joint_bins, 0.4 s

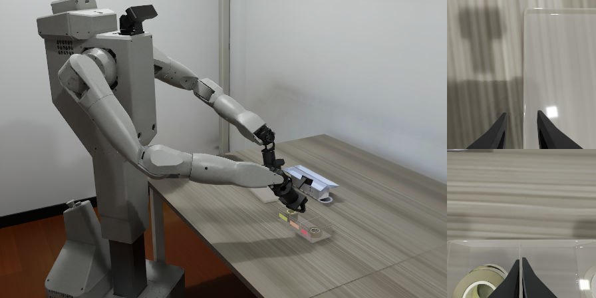R joints -44 -8 46 46 -12 -33 31, 784 42 55, 40 51 -76, 78 -62 0, 3. L joints 36 55 -61 -84 36 41 28, 599 303 31, 27 -31 -91, -74 -68 1, 28. Camera 1060 -1587 901, -33 88 -34, 94 35 0

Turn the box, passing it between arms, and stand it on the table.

128 128 128 128 128 128 128 0 134 126 118 132 135 126 123 69
